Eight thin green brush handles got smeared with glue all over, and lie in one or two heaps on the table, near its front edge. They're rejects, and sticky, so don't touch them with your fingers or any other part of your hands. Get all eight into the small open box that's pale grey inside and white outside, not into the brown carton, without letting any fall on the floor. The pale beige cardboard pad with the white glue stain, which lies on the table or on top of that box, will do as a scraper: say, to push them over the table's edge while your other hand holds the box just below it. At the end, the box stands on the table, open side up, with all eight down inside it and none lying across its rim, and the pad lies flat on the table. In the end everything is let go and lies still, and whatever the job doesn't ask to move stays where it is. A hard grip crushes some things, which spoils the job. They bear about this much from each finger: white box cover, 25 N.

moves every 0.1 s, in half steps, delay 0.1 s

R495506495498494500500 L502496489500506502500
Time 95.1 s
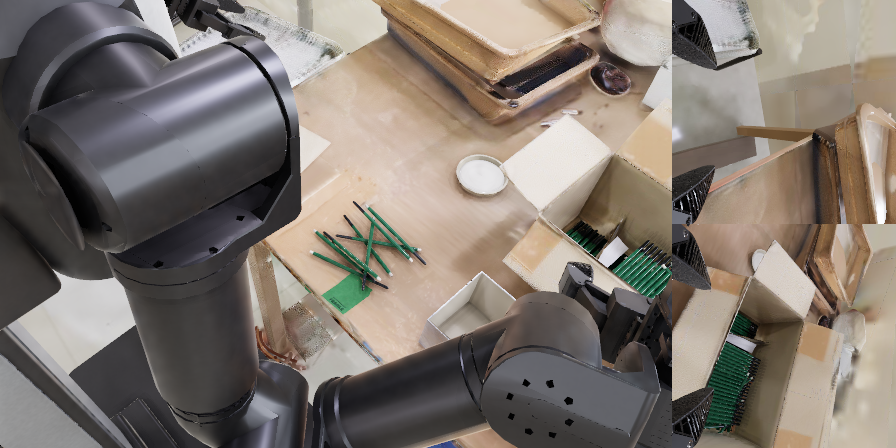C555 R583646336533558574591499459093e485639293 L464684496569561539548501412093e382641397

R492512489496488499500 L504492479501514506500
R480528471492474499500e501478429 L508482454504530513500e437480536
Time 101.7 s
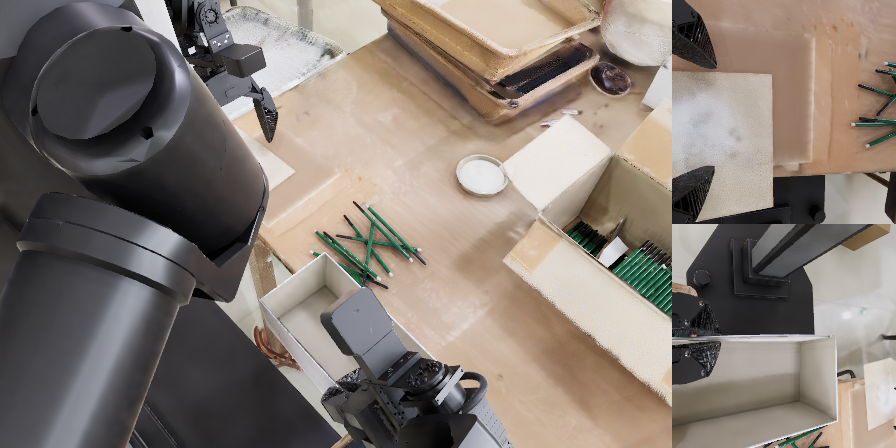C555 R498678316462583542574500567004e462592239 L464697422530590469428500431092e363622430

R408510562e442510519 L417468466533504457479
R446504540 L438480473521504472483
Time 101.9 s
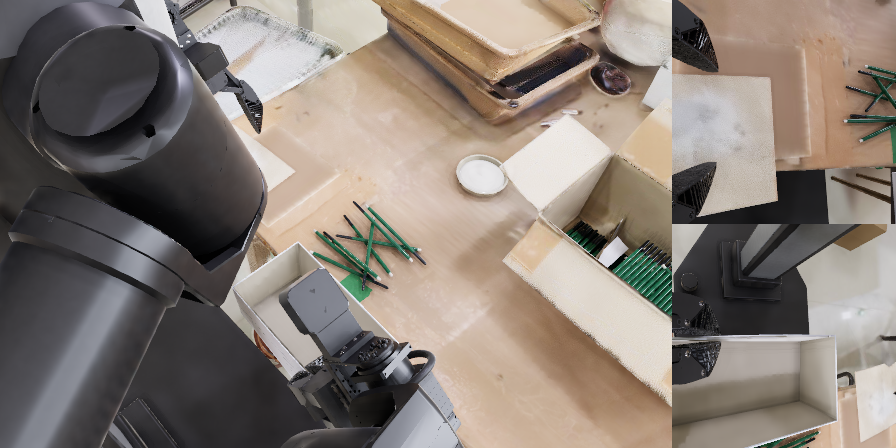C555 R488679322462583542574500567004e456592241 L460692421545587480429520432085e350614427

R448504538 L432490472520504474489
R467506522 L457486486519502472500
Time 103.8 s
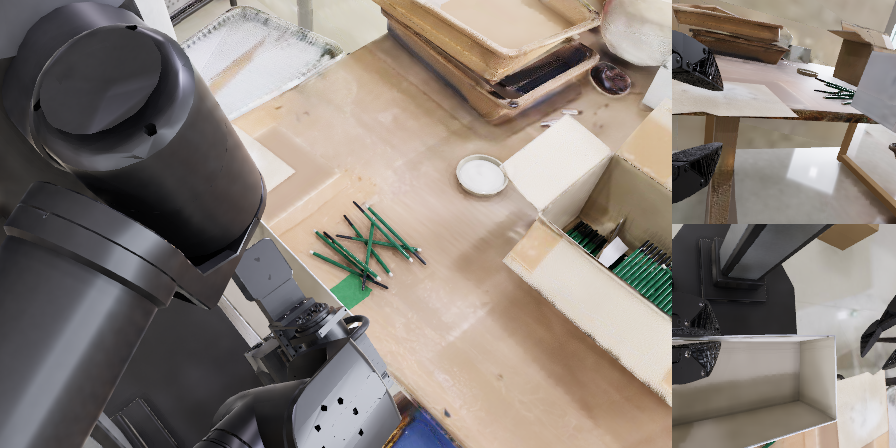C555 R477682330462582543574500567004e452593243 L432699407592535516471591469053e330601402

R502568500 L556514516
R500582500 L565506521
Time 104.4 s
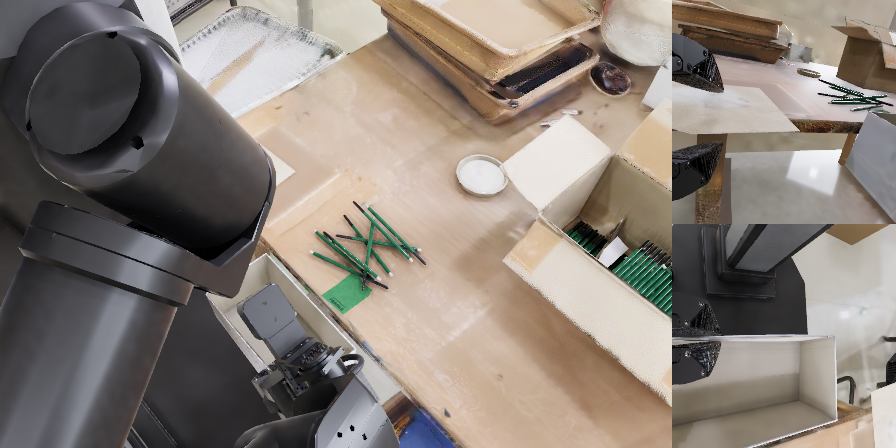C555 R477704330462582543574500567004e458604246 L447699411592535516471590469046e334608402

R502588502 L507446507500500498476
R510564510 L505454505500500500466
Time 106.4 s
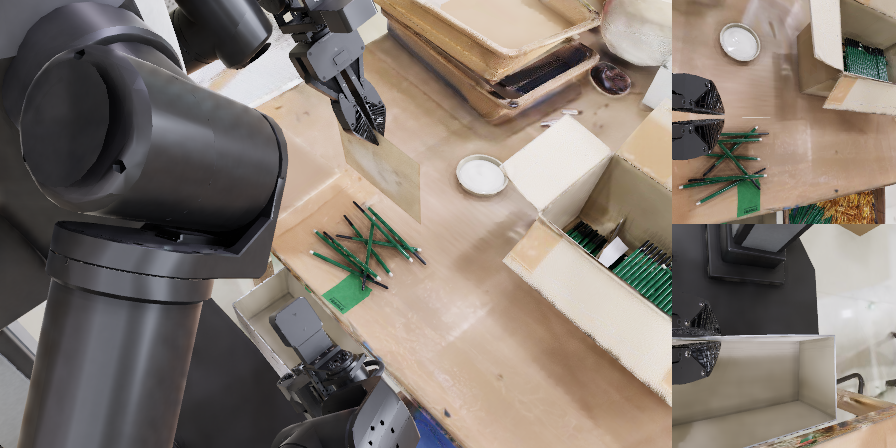C555 R483721336462582542574500567004e466617254 L519658395547581465427513433002e415637409

L574522493489502516499
L533548494494502509499
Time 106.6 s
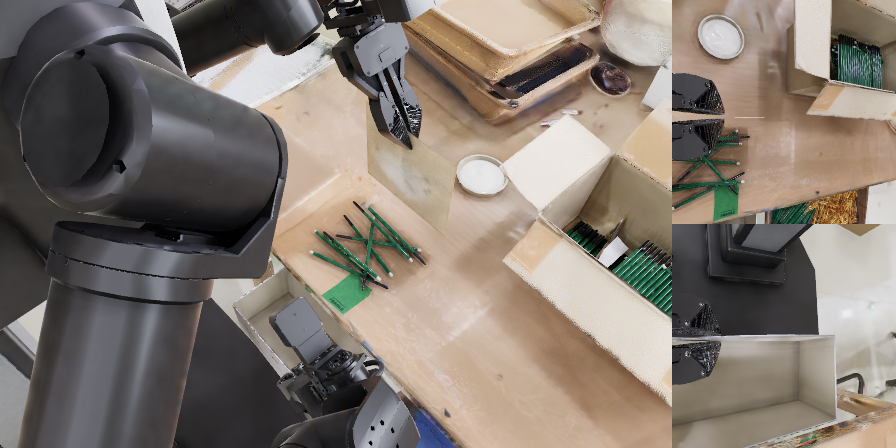C555 R483721336462582542574500567004e466617254 L529658394540582459426503433002e427632413

L512558500
L498548500e485502519
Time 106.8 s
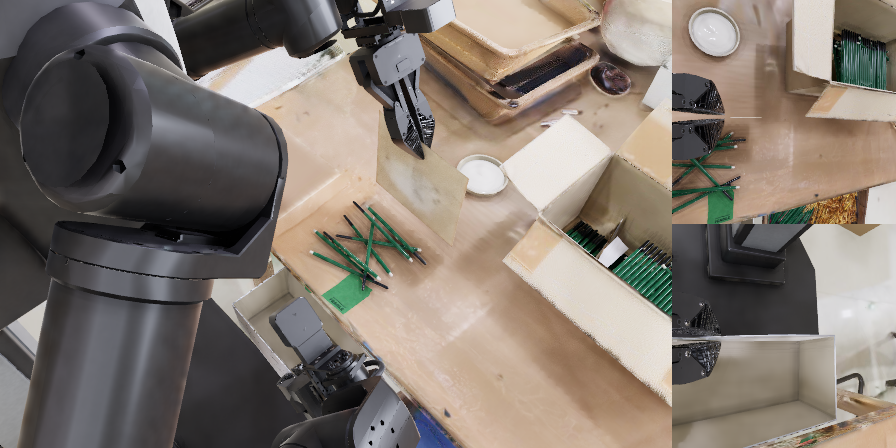C555 R483721336462582542574500567004e466617254 L532663393539582458425501434002e430631413

L496526499e490494532
L498512509
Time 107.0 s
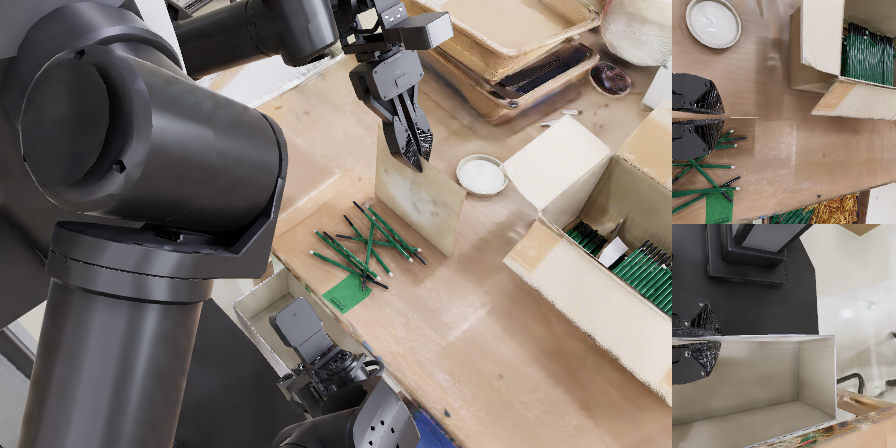C555 R483721336462582542574500567004e466617254 L532667392538581456425499434002e429631414

L499510506
L499508504
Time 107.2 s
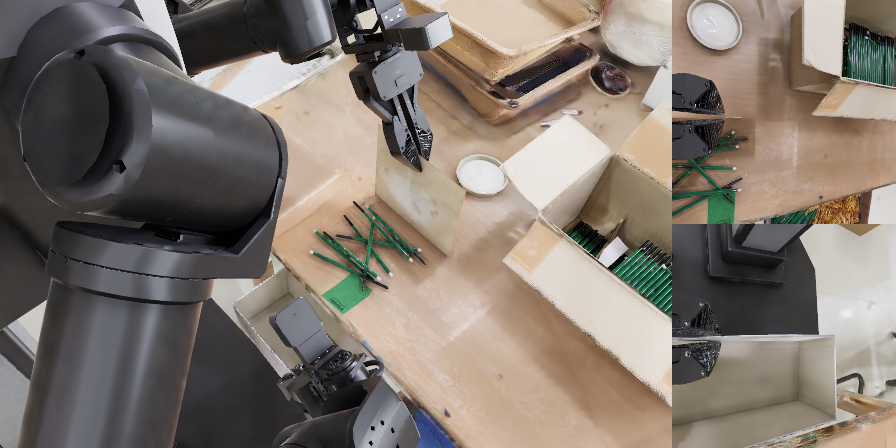C555 R483721336462582542574500567004e466617254 L532667393538582457425500434002e428630415

L497508505e497496517
L497508505e497496517
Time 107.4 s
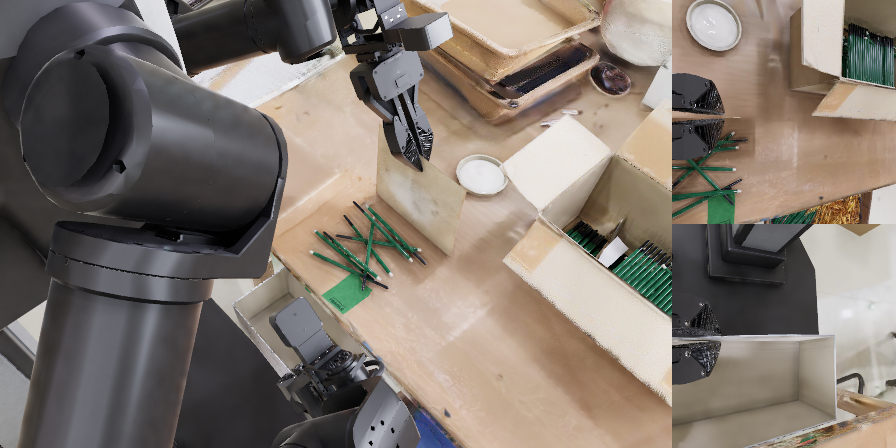C555 R483721336462582542574500567004e466617254 L532667393539581457425500434002e428630416

L495508505
L495508505
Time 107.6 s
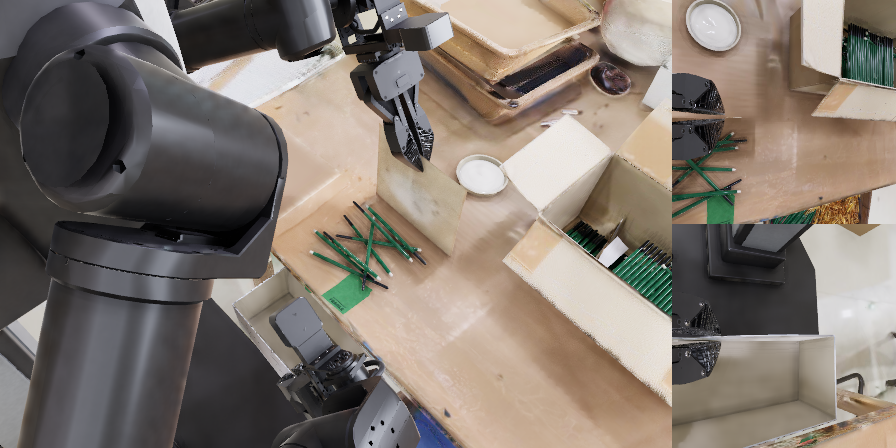C555 R483721336462582542574500567004e466617254 L532667393539582457425501434002e428630417

L497508505
L497508505
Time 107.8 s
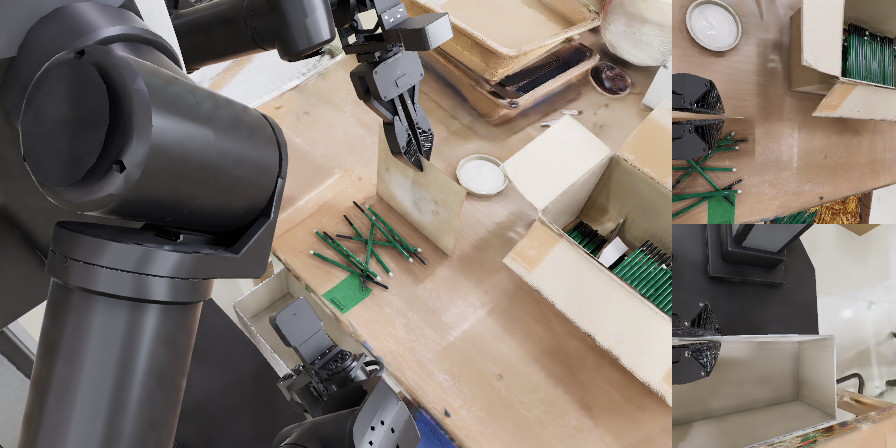C555 R483721336462582542574500567004e466617254 L532668393539582457425501434002e428630417

L497508505
L497508505
L497508505
L497508505
L497508505
L497508505
L497504505
L497502505
L484500493
L472496479e484498521
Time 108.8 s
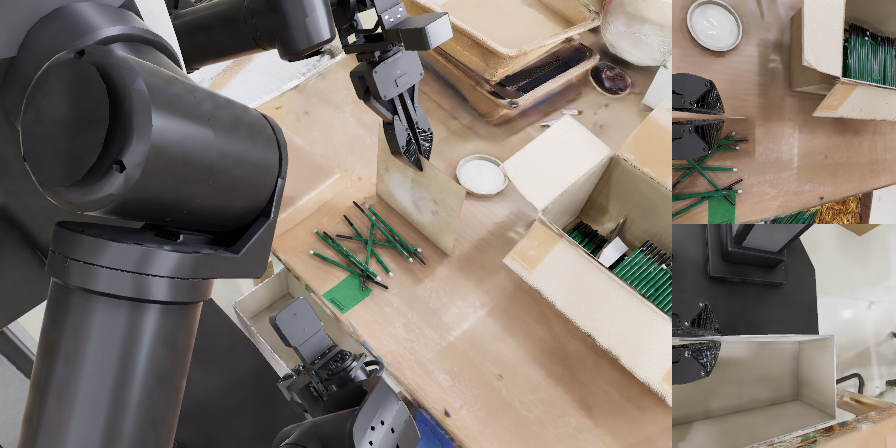C555 R483721336462582542574500567004e466617254 L532667393538582457425500434002e428630418

L460498461e476502523
L454498458
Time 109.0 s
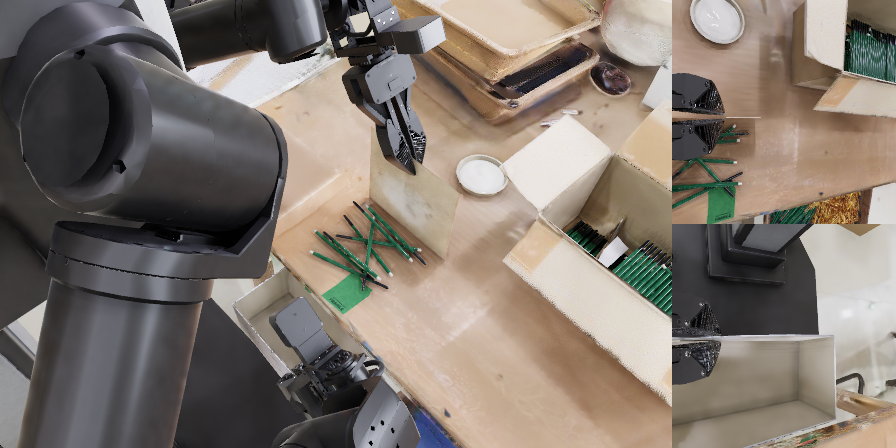C555 R483721336462582542574500567004e466617254 L528667390538582457426500433002e426630419

L453498452
L452500450
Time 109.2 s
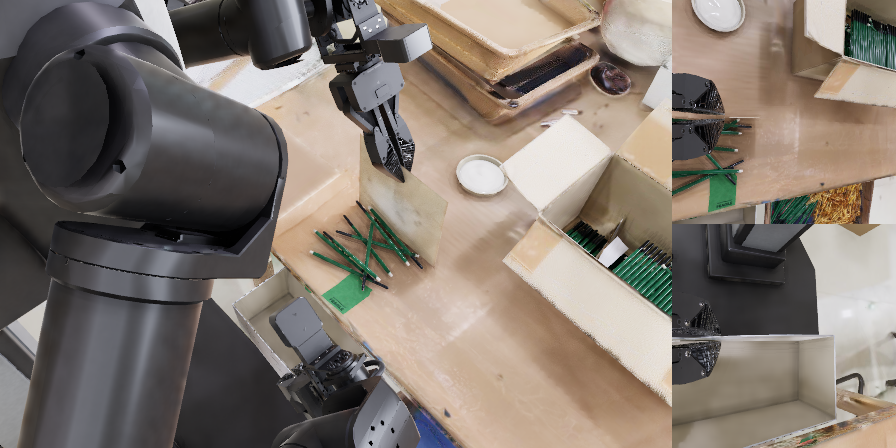C555 R483721336462582542574500567004e466617254 L524667386538582458426500433002e424631419

L450500450
L450500450
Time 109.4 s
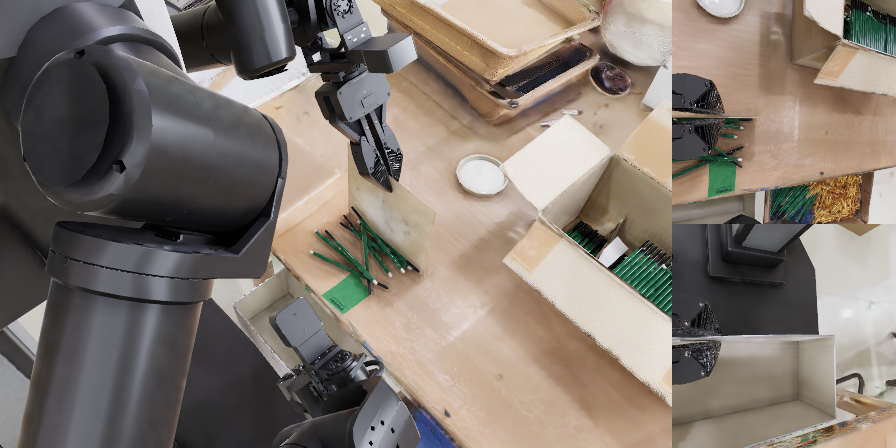C555 R483721336462582542574500567004e466617254 L519667382538582458426500433002e421633418

L458500457498502500499
L467500465496502503499
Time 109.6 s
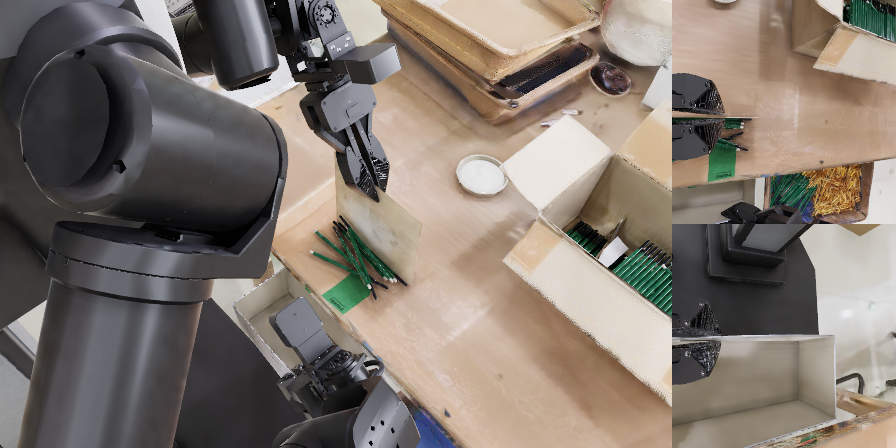C555 R483721336462582542574500567004e466617254 L515667377538582458426500433002e418634417

L478500478497500505499
L485498484497500505499
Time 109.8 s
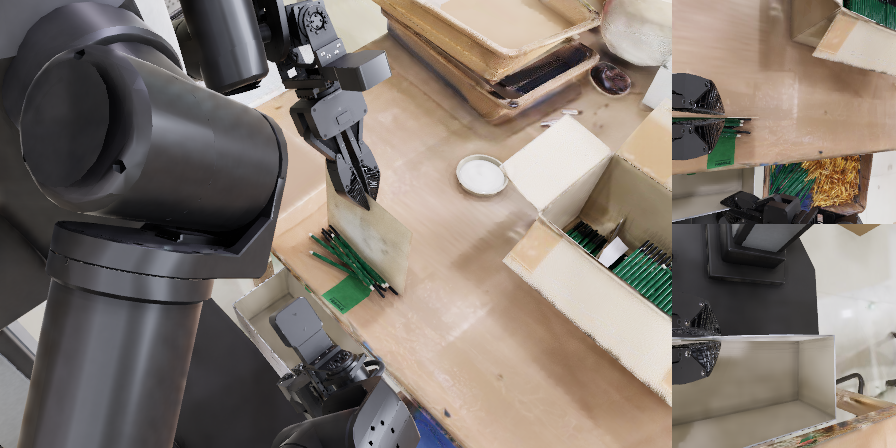C555 R483721336462582542574500567004e466617254 L512667374537582457426498433002e417634417

L492498491
L497498494
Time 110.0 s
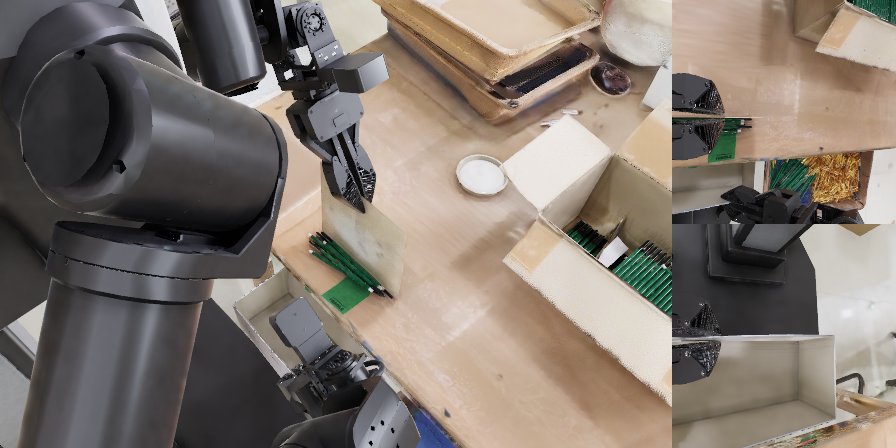C555 R483721336462582542574500567004e466617254 L511668374536582456426497433002e417634417

L499498496
L499498496
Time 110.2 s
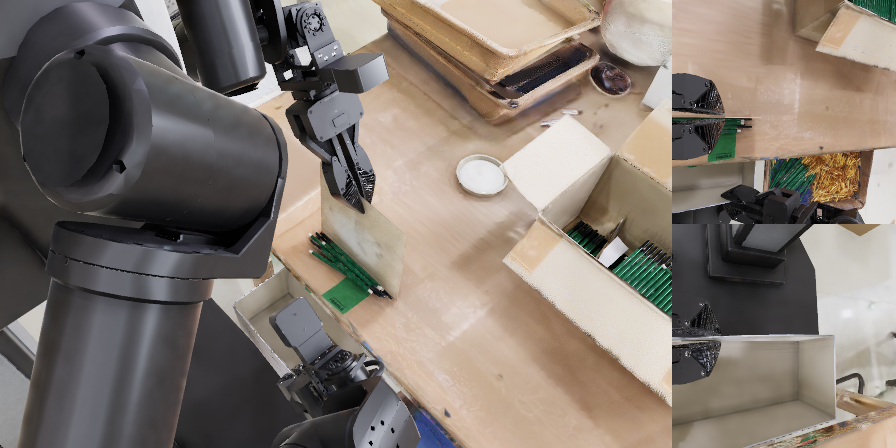C555 R483721336462582542574500567004e466617254 L511668374536582456426497433002e417634417

L499498496
hold
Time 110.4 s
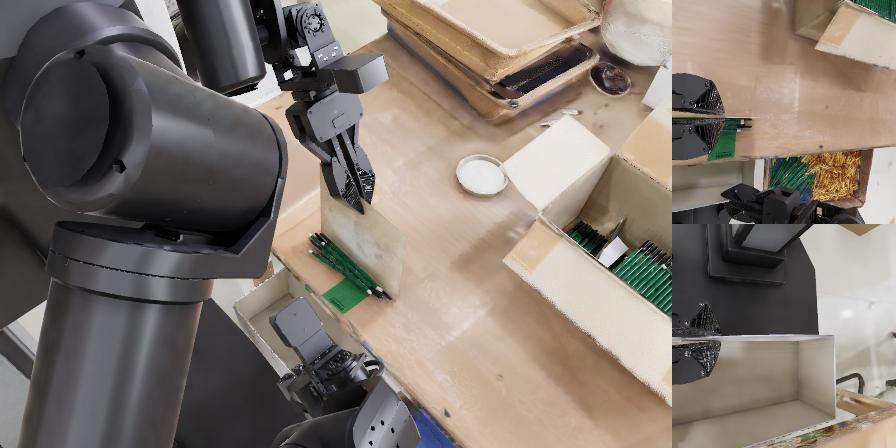C555 R483721336462582542574500567004e466617254 L511667373536582456426496433002e417634417

hold
hold
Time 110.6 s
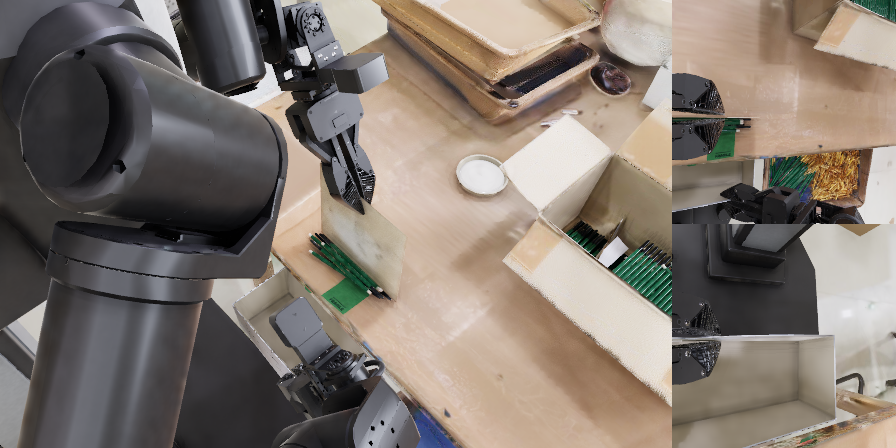C555 R483721336462582542574500567004e466617254 L511667373536582456426496433002e418634417

hold
R498500502 L495500497498500500499
R495500505 L493500493496500503499
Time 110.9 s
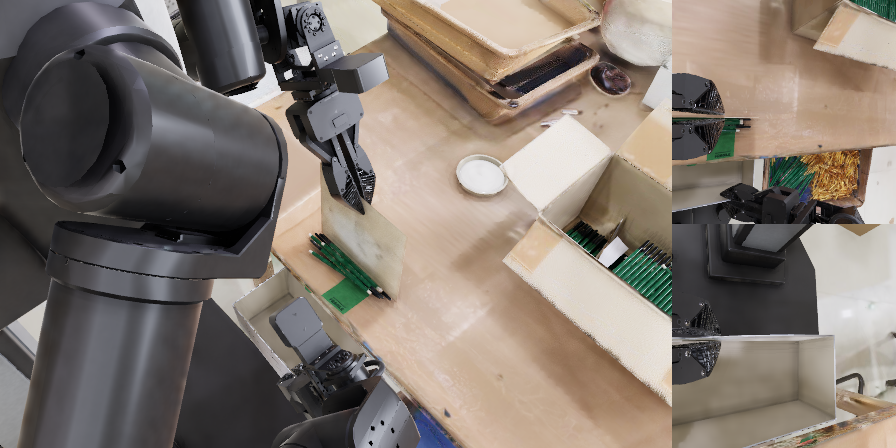C555 R483721336462582542574500567004e466617254 L511667373536582455426496433002e418634417

R493500507 L483502485493500507499
R492498510 L475504476490500510499
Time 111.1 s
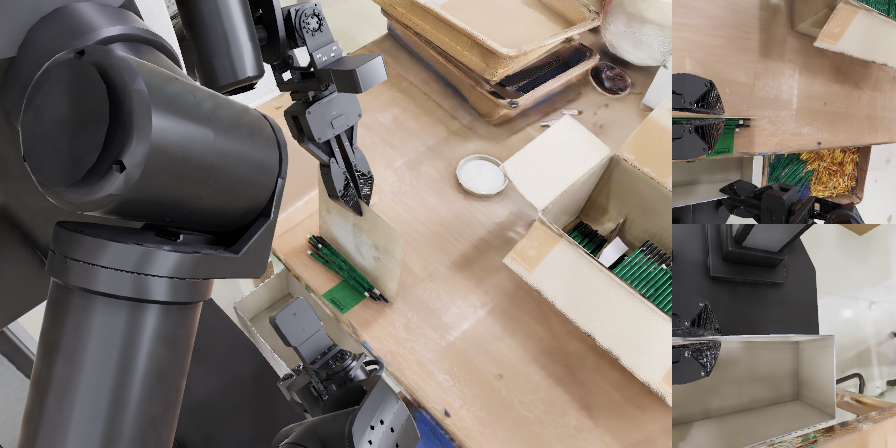C555 R483721336462582542574500567004e465617254 L509667372535582454426494433002e417634417

R493498507 L472502469490500512499
R497500505 L470502467488500512499
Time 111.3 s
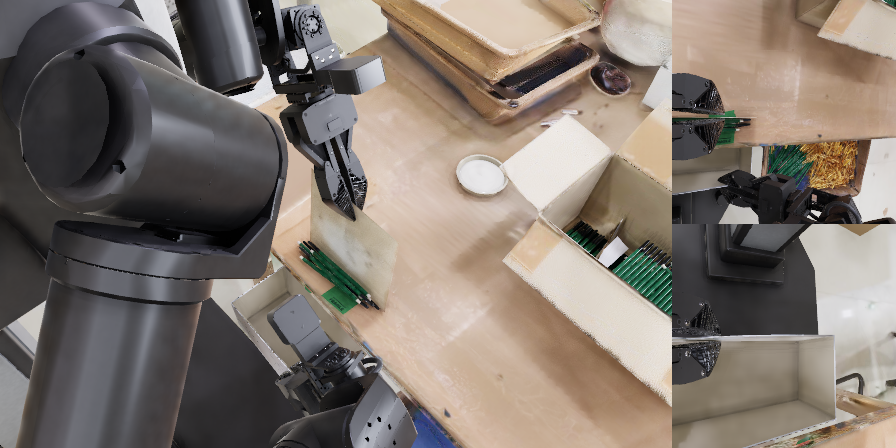C555 R482721337462582542574500567004e465617254 L507668370532581451426489433002e417634416

L472502469488502512499
L472502471490500512499
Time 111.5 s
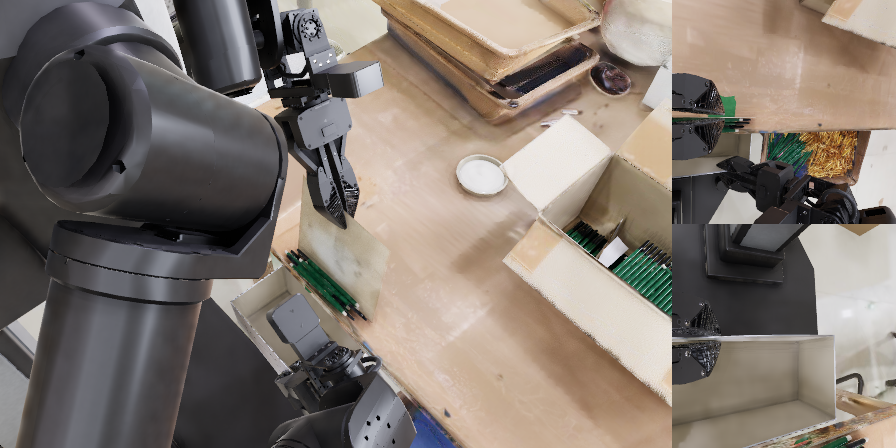C555 R482720337462582542574500567004e465617255 L504668366528581448427483434002e418635416

L482502479493500507499
L489502486495502505499
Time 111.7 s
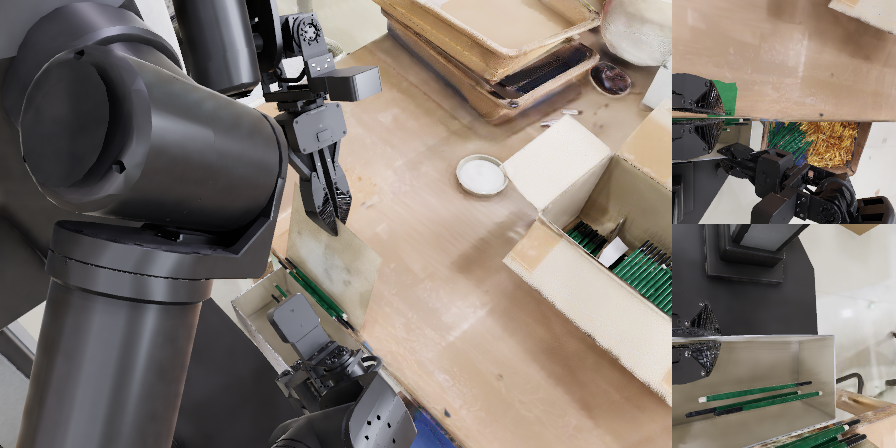C555 R482720337462582542574500567004e465617255 L501668364525580446428478434002e418635416

L495500493
hold
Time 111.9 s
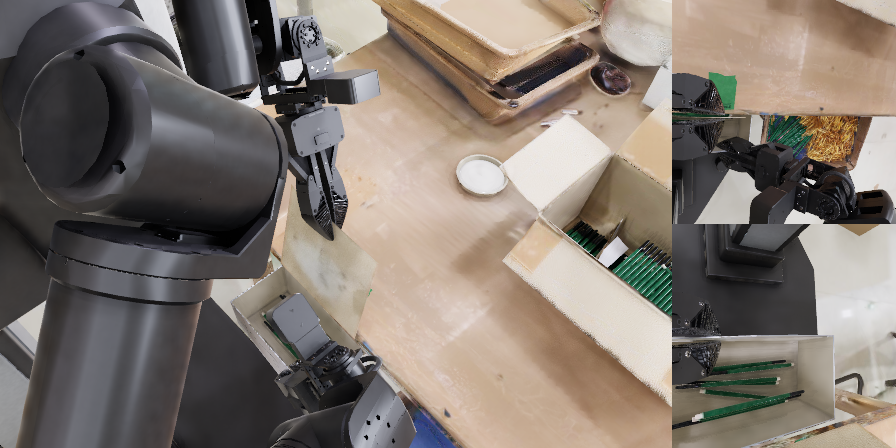C555 R482721337462582542574500567005e465617255 L500668363523580444427476436002e418635415

hold
hold
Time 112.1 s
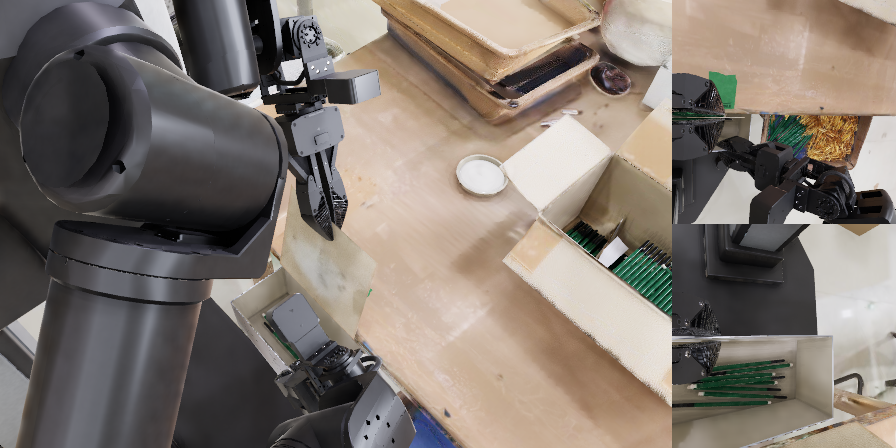C555 R482721337462582542574500567005e465617255 L500668363523580444428476436002e418635415

hold
hold
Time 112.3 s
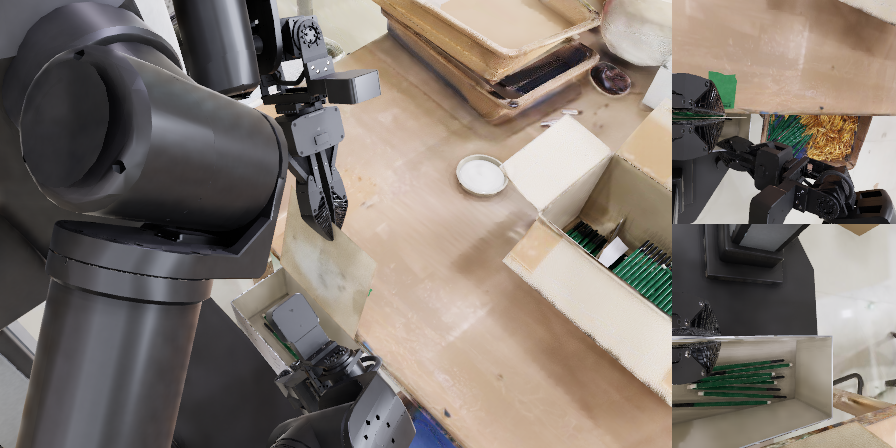C555 R482721337462582542574500567005e465617255 L500668363523580444428476436002e418635415

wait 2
R493500495 L499492514505500493499
R488500488 L495484529510500488499
R471496473 L487470563520500478499
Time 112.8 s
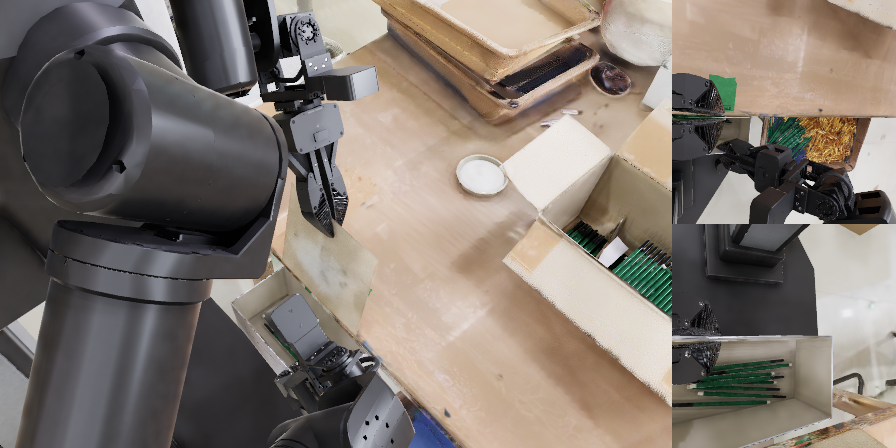C555 R481721337462582542574500567005e465617254 L500667364525580446427479435002e417635417

R463492462 L482456589529500468499
R470448471 L468466603538500461499
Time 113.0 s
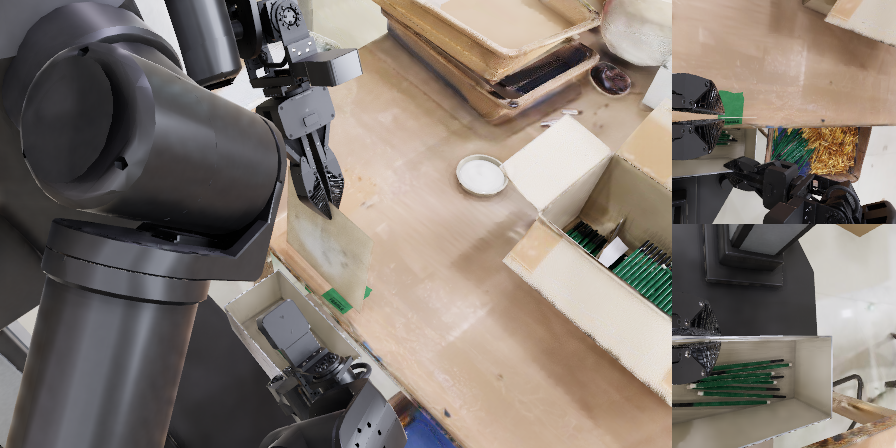C555 R479720334462582543574500567005e463614253 L499664372533581452426491433002e412634421

R487406484 L454484606541500456499
R498380498 L433516600541502456499e272490489
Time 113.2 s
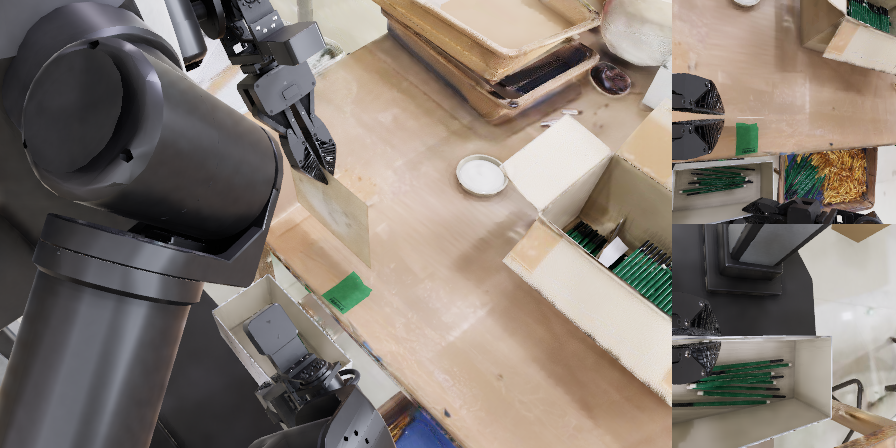C555 R476714332461582542574501567005e460609249 L497660383547581465426513434002e400633426

R499376496 L421536600540500454499e240448478
R500372500 L408552598541498456499
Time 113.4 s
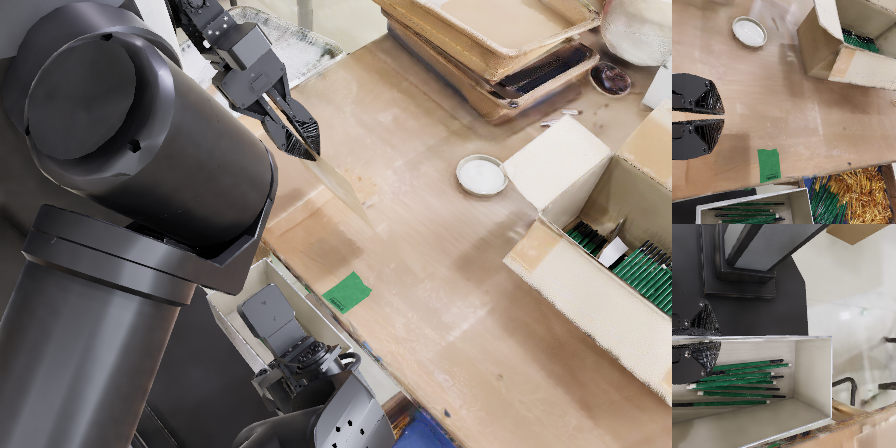C555 R476699332461582542574500567005e456602246 L491662395565573479433542439002e372628425

R500374498 L405554605545498457499
R520404519 L410558598543500460499e371348542
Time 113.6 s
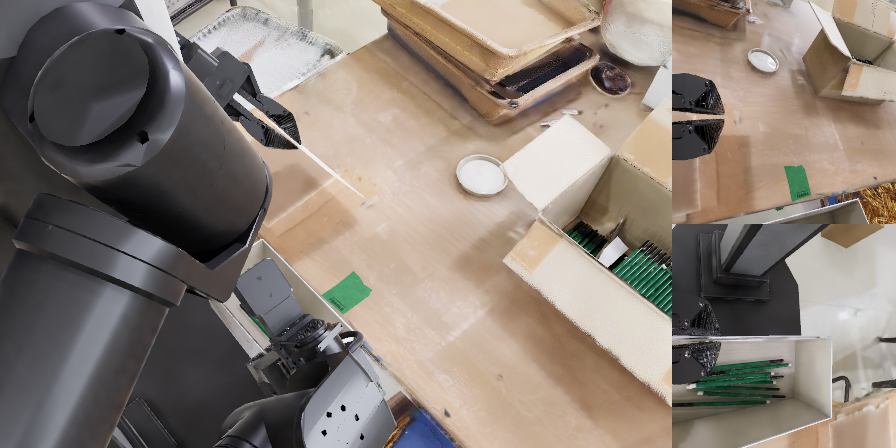C555 R476686332461582543574500567005e453597244 L484665406577563491443562446002e352616427

R541436537 L413564593542500462499e426378538
R571470566 L427574570533500472499
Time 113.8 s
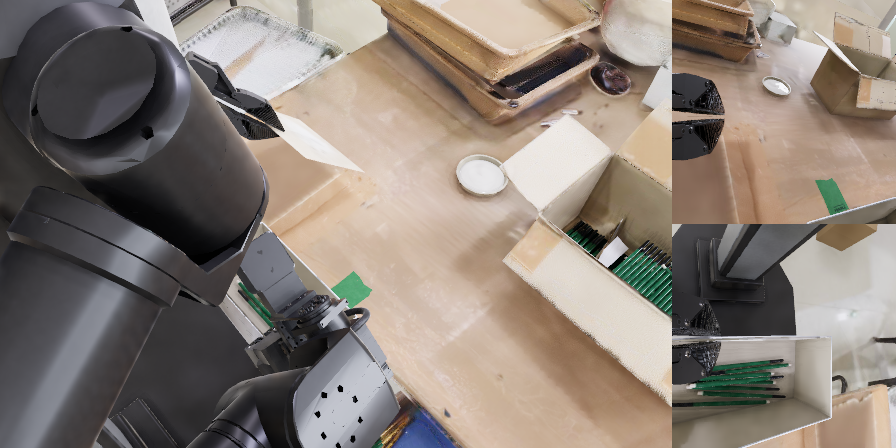C555 R478681333461582542574502567005e454597244 L479668413585553498452575454002e344607429

R586490584 L445578547527502481499
R590500593 L468568526518500485499
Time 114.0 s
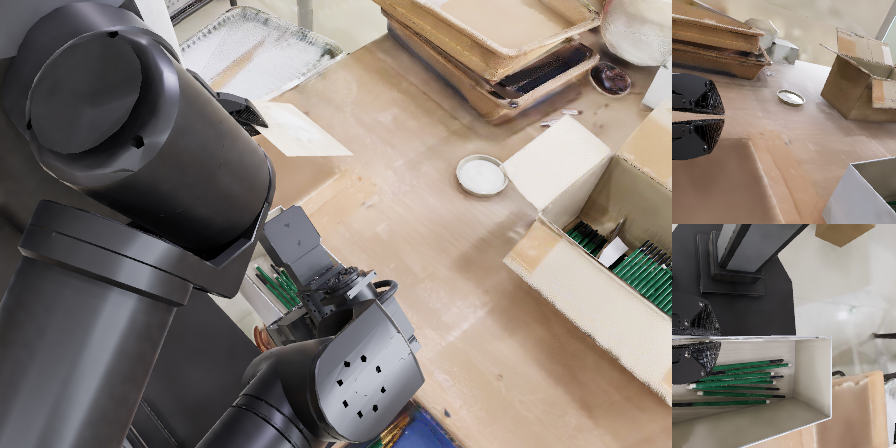C555 R485679340461582541575502566005e460604246 L473674420590543503461584463002e341602430

R590500591e595592564 L479566516512500488499
R590500589 L489544508508500490499
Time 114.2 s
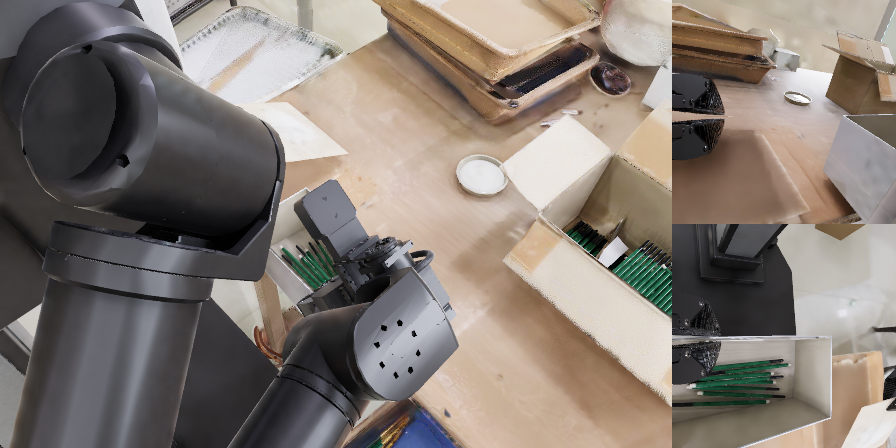C555 R494679348461582542575501567005e470614252 L470681422592538506466588468002e342604428

R590500591 L491532508505500495499
R570508573 L496512501
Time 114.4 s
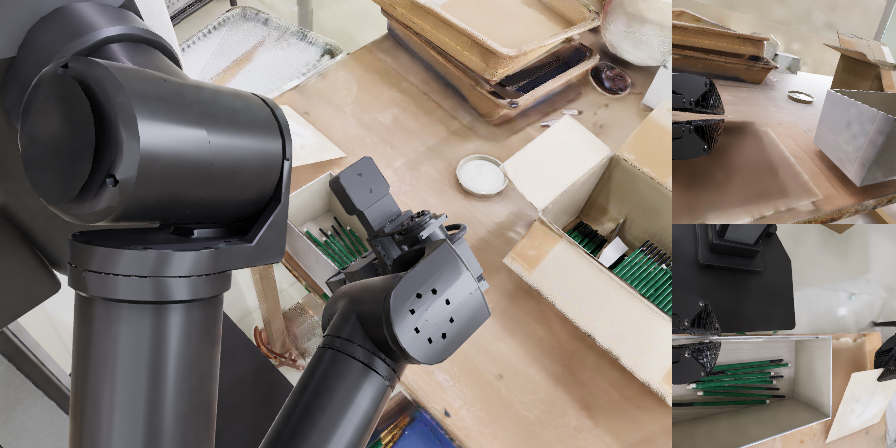C555 R503680357461582542575501567005e479622259 L469685423593535507468590471002e342606426

R552514553 L498506500
R525526526e539504515
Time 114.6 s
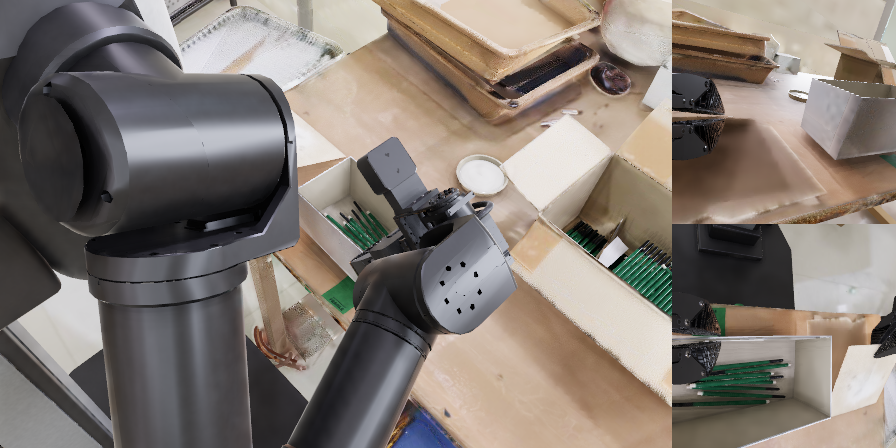C555 R509681364462582542574500567005e486626265 L469686424594535507469591471002e342607426

R510530510e524494500
R500526498 L499498496
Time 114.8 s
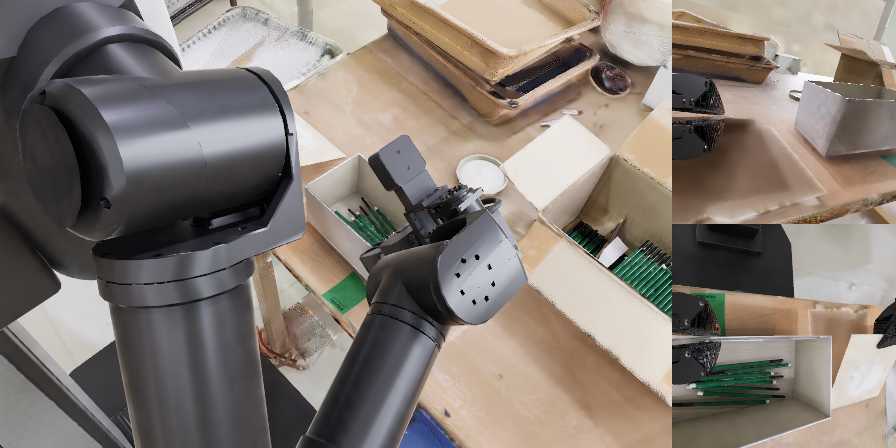C555 R512684366462582543574500567005e489627267 L469686424594534507469591471002e342607426

R500516498 L499498496
R500508500
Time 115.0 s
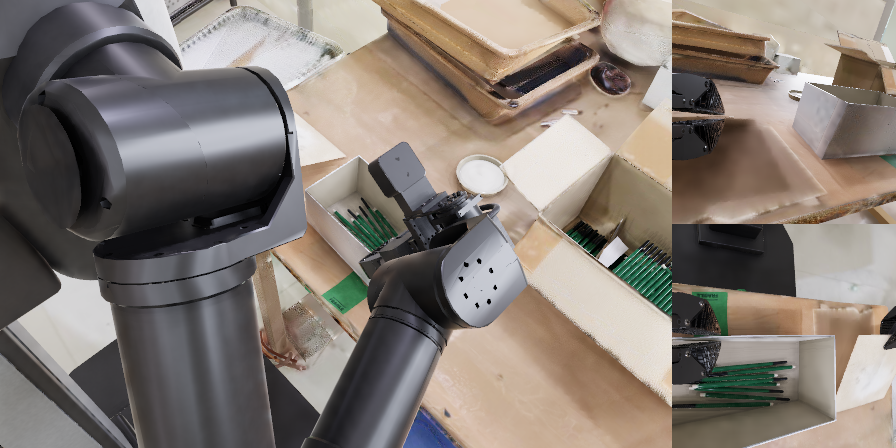C555 R512686366462582542574500567005e490626266 L469686424594534507469591471002e342607426

hold
hold
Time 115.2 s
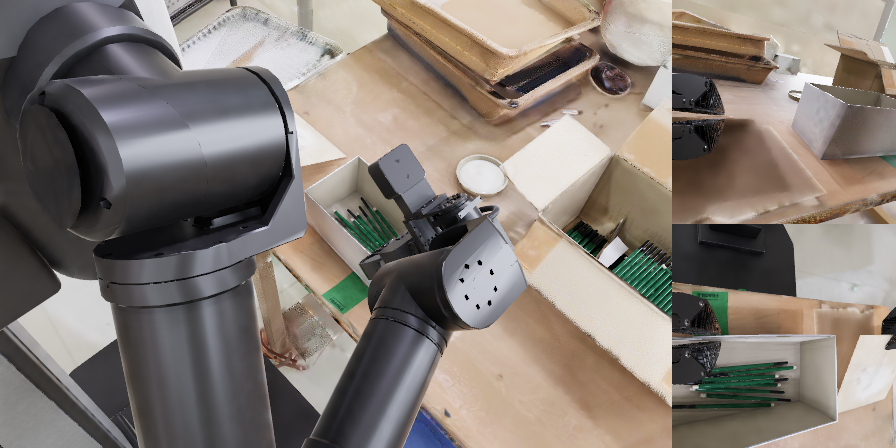C555 R512686366462582542574500567005e490626266 L469686424594534507469591471002e342607426

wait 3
L500504500500500500514
L500506498500500500507
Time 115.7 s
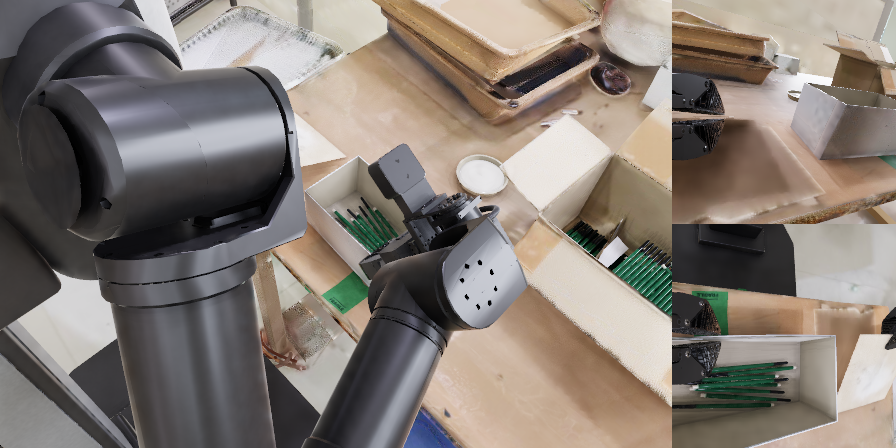C555 R512686366462582542574500567004e490626267 L469686423594534507469591471003e342607426

R500502500500502500513 L498512498500500502524
R500502500500502500513 L498516498500498500520
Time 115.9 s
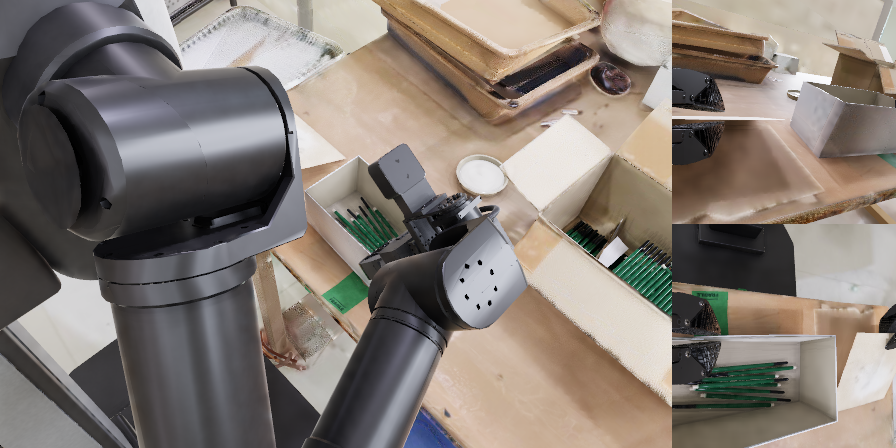C555 R512687366462582543574500567006e490626266 L468686423594534506469591472010e343608426

R499500496500500500522 L493526497500498500516
R501498496500500500516 L491534494500500500506
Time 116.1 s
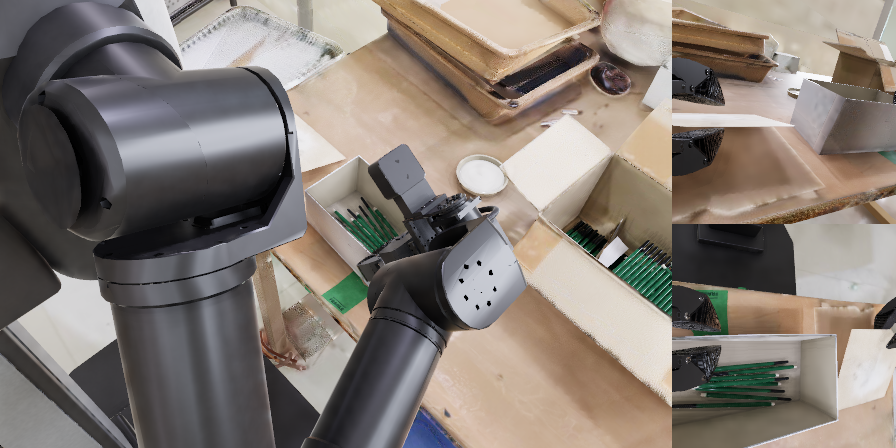C555 R512687366462582543574500567016e490626266 L468688423594534507469591472024e343608425

R515470483500500500511 L469526485
R527442471 L449514479
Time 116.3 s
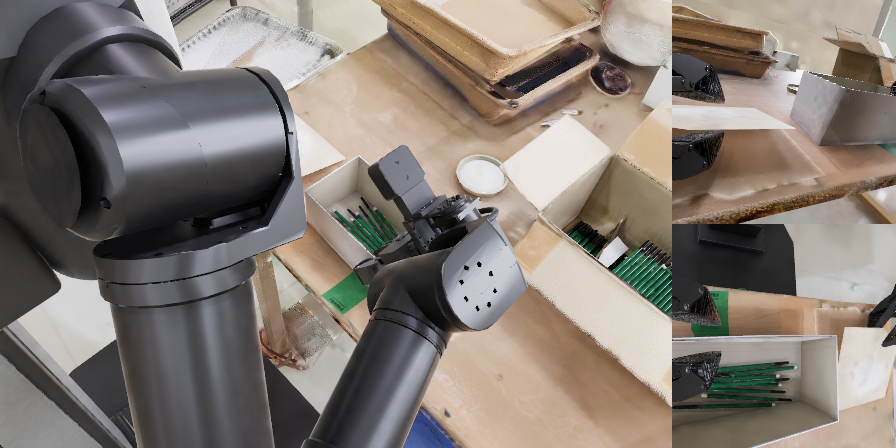C555 R512686365461582543574500567027e490626266 L467691422594534507470591472027e343609424

R535432467 L434504475
R533436468e525468469 L433494476
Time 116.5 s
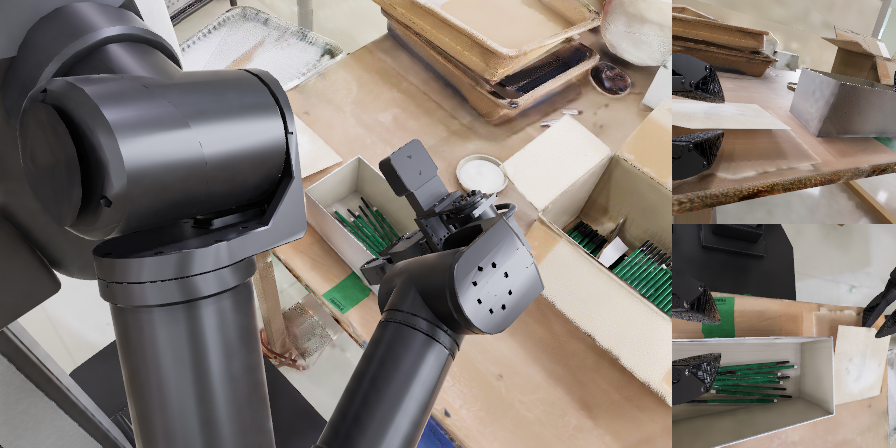C555 R514680362461582542574500567029e491624264 L461691419594534507470591472027e341607424

R524454477e528468473 L436470483
R518470485 L441452490
